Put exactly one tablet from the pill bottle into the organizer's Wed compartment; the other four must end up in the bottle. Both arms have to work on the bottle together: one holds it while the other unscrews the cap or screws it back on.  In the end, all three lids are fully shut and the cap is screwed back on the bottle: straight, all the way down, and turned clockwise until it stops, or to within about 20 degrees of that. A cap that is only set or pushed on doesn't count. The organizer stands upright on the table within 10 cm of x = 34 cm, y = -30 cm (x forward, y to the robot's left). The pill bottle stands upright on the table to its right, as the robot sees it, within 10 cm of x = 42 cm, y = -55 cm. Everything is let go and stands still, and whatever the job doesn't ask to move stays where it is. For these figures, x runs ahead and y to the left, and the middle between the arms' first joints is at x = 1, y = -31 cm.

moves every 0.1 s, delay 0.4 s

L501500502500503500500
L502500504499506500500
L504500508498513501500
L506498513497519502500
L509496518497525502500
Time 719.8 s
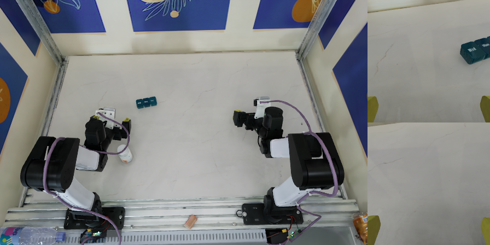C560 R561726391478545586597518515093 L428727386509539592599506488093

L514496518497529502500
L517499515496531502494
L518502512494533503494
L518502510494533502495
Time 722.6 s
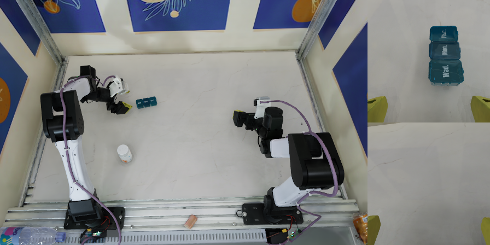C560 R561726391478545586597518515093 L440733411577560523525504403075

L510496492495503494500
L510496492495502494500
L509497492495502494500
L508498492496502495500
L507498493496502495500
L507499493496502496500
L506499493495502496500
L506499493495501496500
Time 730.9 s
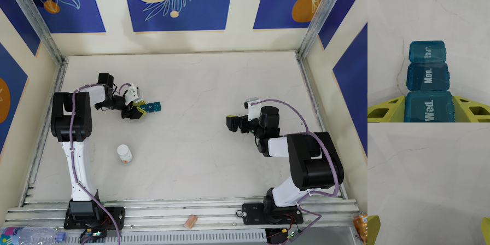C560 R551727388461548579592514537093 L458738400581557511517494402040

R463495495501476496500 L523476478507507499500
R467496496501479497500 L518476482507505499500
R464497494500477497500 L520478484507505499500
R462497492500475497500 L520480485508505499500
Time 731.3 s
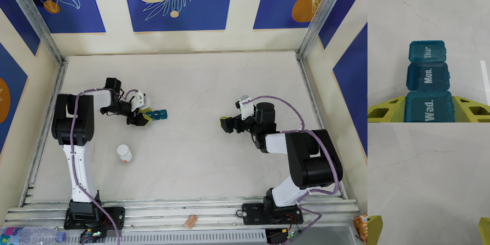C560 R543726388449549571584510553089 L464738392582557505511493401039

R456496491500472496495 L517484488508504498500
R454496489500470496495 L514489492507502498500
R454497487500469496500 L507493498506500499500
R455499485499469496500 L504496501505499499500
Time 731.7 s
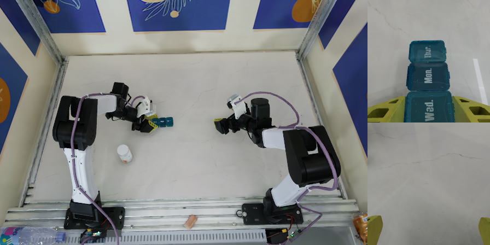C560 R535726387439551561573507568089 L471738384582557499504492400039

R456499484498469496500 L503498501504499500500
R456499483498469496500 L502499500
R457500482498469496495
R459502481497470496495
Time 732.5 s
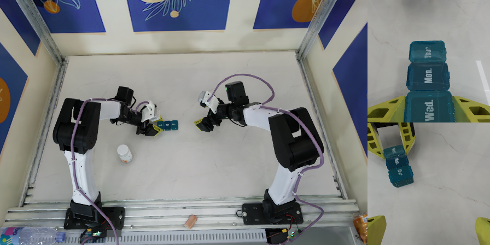C560 R510724385422557525529499596081 L475738381584555500502498400039

R480507488496487500500 L499499498
R483503490497489501500 L499499498
R485501491497491502495 L499499498
R486501491497492502495 L499499498
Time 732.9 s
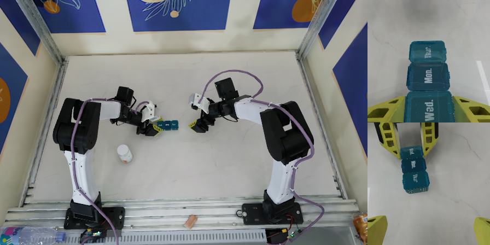C560 R503727383421561512514499599080 L475738381584554500502498400039

R485503491496492502500 L499499498
R485503492496492502500 L499499498
R486502492496492502500 L499499498
R489500492496493502500 L498499498
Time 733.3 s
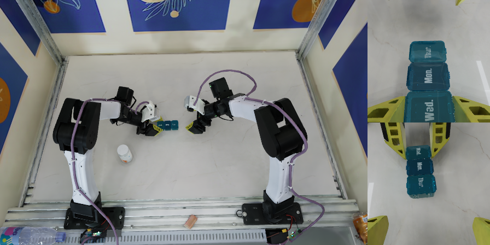C560 R500729382422562507507499600077 L475738381584554500502498400039

R491498491497494502500 L498499498
R492497491496495502500 L499499498
R492498491496495502500 L499499499
R492497492496496502500 L498499499
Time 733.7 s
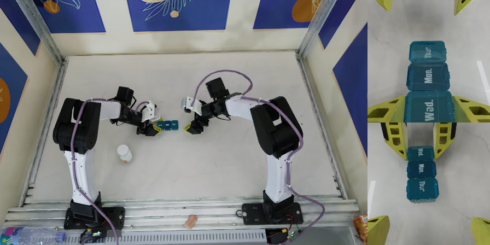C560 R498731382422563504504499600075 L475738381584554501502499400039

R492497492497496503500 L498499499
R492497493497496503500 L498499499
R493497493497496503500 L499499499
R493497493497496503500 L499499499
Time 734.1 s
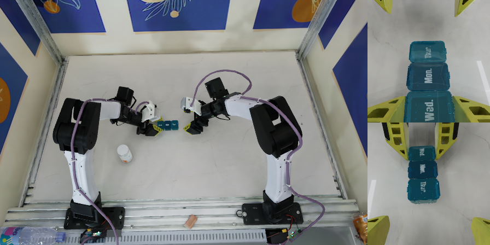C560 R497731382422563503503499600075 L475738381584554501502499400039

R493497493497496503500 L499499499
R493497493497496503500 L498499499
R493497493497496503500 L498499499
R493498494497496502500 L498499499
R495499495497497501500 L499499499
R498499497 L499499499
R500500497 L498499499
R500500498 L498499499
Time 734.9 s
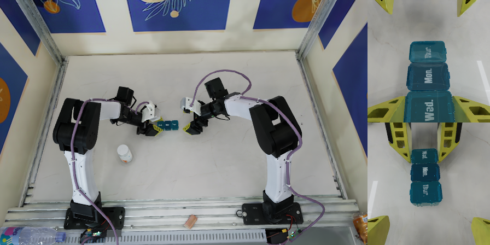C560 R496730381421562501501500600075 L476738381584554501502499400039

L498499499
L498499499
L498499499
L498499499
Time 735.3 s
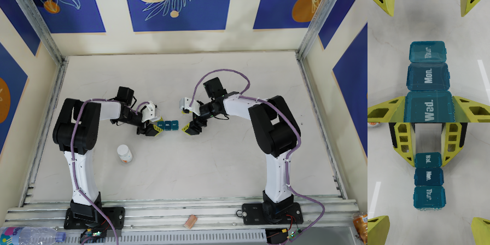C560 R496730381421561499499501600075 L476738381583555501502499400039

L498499499
hold
hold
hold
hold
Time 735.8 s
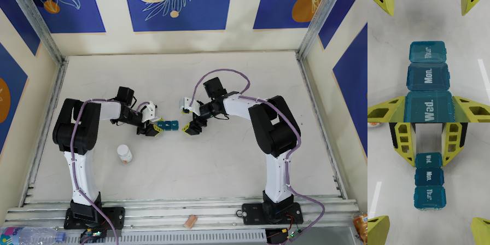C560 R496730380421561498499501600075 L475738381583556501502500400039

hold
hold
R491506500500499500500
R482512499500497500500
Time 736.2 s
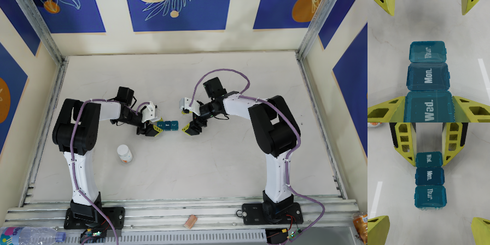C560 R496730380421561498499502600075 L475738380583556501502500400039

R474517499500496500495
R471518500501497501495
R476512504503499502493
R481507507503501502494
R486503510503503502493
R487503511503504501494
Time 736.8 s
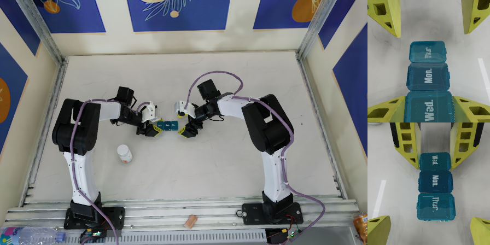C560 R490735378422562493494504600072 L475738380583556501502500400039

R491502509503504501500
R494501509503504500500
R497500510503504500493
R499500510502504500495
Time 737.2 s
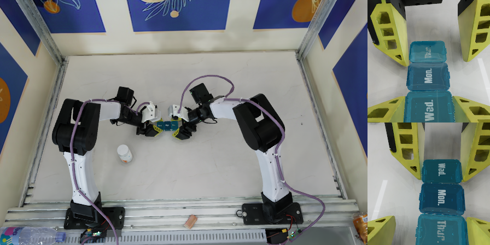C560 R485739377422561490491504600063 L475738380582557501502499400039

R499500510502504500493
R499500509502504500493
R499500509502504499493
R500500508502504499493 L501499502
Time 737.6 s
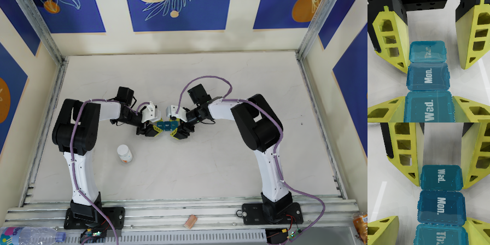C560 R483739377421561490491503599056 L475738380582557501502499400039

R500500507501504499493 L501499502
R500500506501503500493 L501499502
R500500505500503500493 L501499503
R500500504500503500493 L501499503
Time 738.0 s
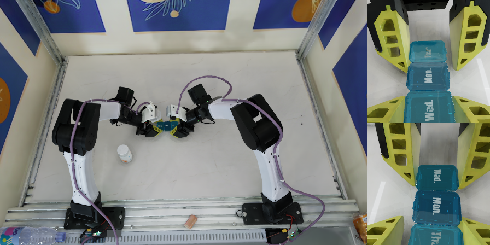C560 R483739378421561491491502600047 L475738380582557501502498400039

R500500504500503500493 L501499503
R500500504500503500495 L500499504
R500500504500503500495 L501499504
R500500504500503500507 L501498503495500499500
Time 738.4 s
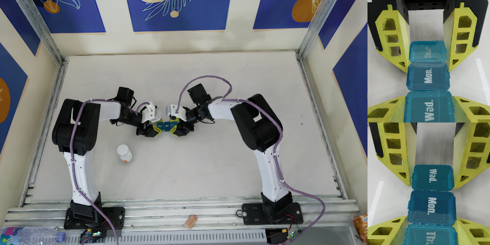C560 R483739379421561493492501600039 L475738380582557500502498400039

R500500504 L501497503488501499500
R500500504 L501495503480500498500
R501501504 L503496501474500496500
R502501502 L504496501471499494500
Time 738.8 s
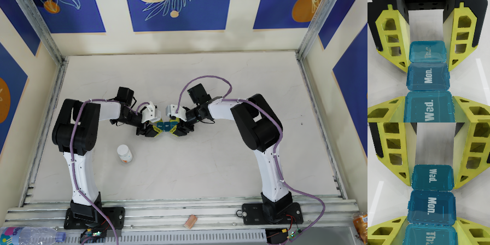C560 R483739379421561492492502600039 L475738379582557500502498400039

R501501501 L503496501469498493500
R501502500503498499500 L503498501468498493507
R500502498503498499500 L502499501468497493500
R500501498503497499500 L502500500472497493500
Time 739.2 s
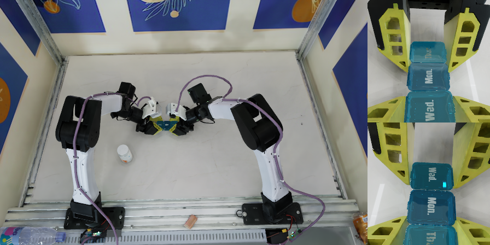C560 R483739380421560494495504600039 L475736381580559491501484401040

R499501497503497500500 L501502500477497494507
R499501497503497500500 L501503505484495495514
R499501497503497500500 L501503509489493496500
R499501497503497500500 L501500514494494496500
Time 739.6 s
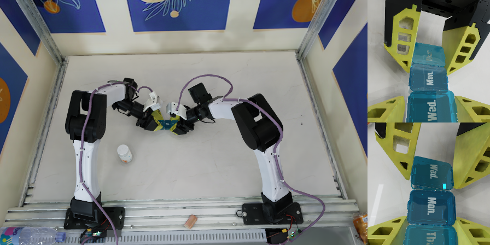C560 R483739380421561495497504600039 L475735382581554476500460408043

R500501497502498500500 L502494518498495496496
R500501498502498500500 L502491524503496496500
R500501497 L501491527505496496500
R500501496 L501496534509497496500
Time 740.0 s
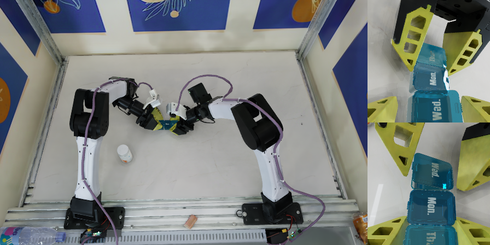C560 R483739380421561495496504600039 L475735382581552472502450413057

R500501496 L500500539511497496500
R500501495 L495504533511498497505
R500501496 L490508524510498497506
R500501496 L485503513513499498507
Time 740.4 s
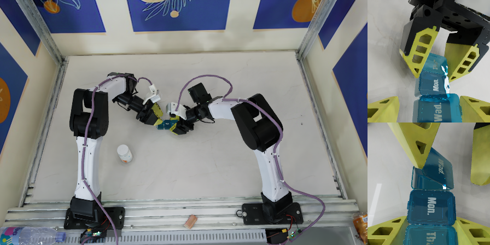C560 R483739381421561496497503600039 L475731387581552475504452412054

R500501495 L483497509517500497500
R500501495 L485492504518500497500
R500501496 L488480508521501496500
R500501495 L492474511523501496500
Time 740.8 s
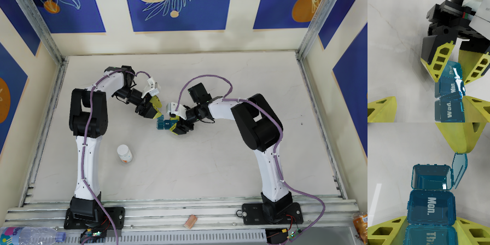C560 R483739381421561496497503600039 L474729394582554481505460408059

R500501495 L494477512521501496500
R500501495 L495483509518501496500
R500501495 L495486510516501496500
R500501496 L494486509515501496500
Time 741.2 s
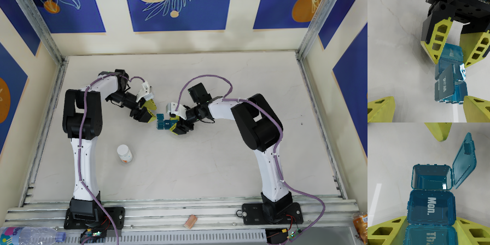C560 R483739381421561496497503600039 L468730391581557486506467406061

R500501496 L494485509515501496500
R500501496 L496484509514501496500
R501501496 L498486510512500496500
R501501496 L500488510511500496500
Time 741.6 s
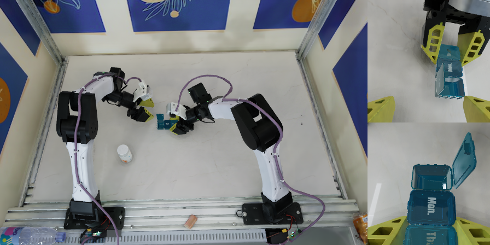C560 R483739381421561496496502600039 L467727391581558491505477403061

R501501496 L500490510509500496500
R501501496 L500490510508500496500
R501501496 L500490510508500496500
R501501496 L500490510508500496500
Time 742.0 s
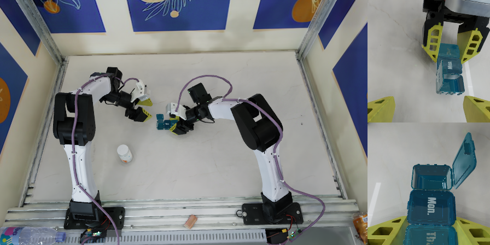C560 R483739381421561496496501600039 L465725391581558494505482402061

R501501497 L500490510508500496500
R501501498 L500490510508500496500
R501501498 L500490510508500496500
L501490508507501496500
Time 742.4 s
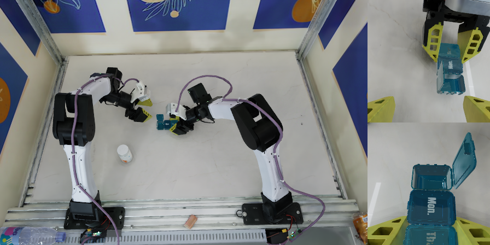C560 R483739380421561495495501600039 L465725391581558494505483402061

L502490507506501496500
L502490506506501496500
L502490506505501496500
L502490506505500497500
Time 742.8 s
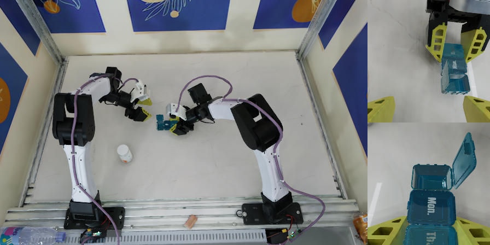C560 R483739380421561495494501600039 L465725392581558496506485401061

L502490506505500497500
L502490506505500496500
L502491506505500496500
L502491506505500497500
L502491506505500497500
L502491505504500497500
L502491505504500497500
L502491505504500496500
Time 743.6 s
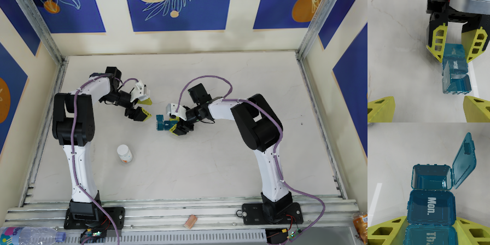C560 R483739380420560494494501600039 L465725392581558496505486401061

L502491505504500496500
L502491505504500497500
L502491505504500497500
R500498500 L502491505504500497500
R500495500500500500500 L502491505504500497500
R500495500500500500540 L502491505504500497500
R499494500501500500540 L502492505504500497500
R498493502502500501526 L502493504503500497500
R496490506503500502505 L501495503502500497500
R497490506503500502500 L501496502501500497500
R497490506503500502500 L501497502501500497500
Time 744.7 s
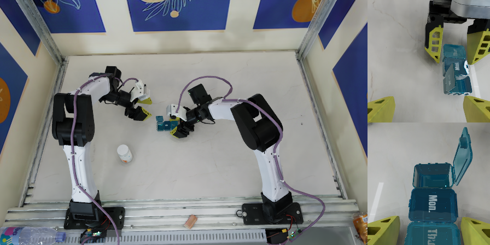C560 R483740379421561493494503600066 L465724393581558497505488401061

R497490506503500502500 L502497501501500497500
R497490506503500502500 L502497501501500497500
R499485507503500502500 L499497504500498497500
R501481508503500502500 L497497506498495496500
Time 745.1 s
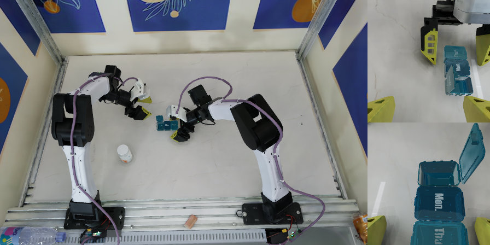C560 R483740378421561493494504600082 L465724393581558498505489401061

R506469510503500502500 L491496512496489495507
R511457514503501502500 L486496517493484493507
R512445515504501502500 L482494523492480492505
R514438517505503502500 L480493526491477491500
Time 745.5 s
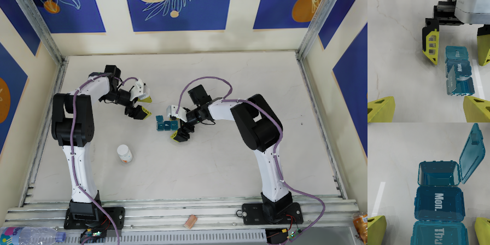C560 R483740378421561492494504600082 L465724394581558499506490401061

R513438506504506498500 L479491526490476489500
R512443495502509493500 L479489526490476488500
R503452486500514488495 L478487527491477487500
R493461479498519484495 L478486526491478487500
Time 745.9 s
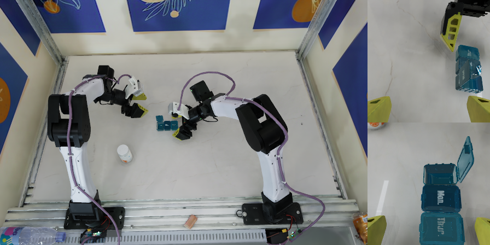C560 R486733378423563492494506600082 L459724398583555508521483404069

R490475484498516487500 L485488519494485489500
R484484488498517488500 L487488516495487490500
R480487494499519488500 L488487514496488489500
R473484495500520488500 L485487514496487489500
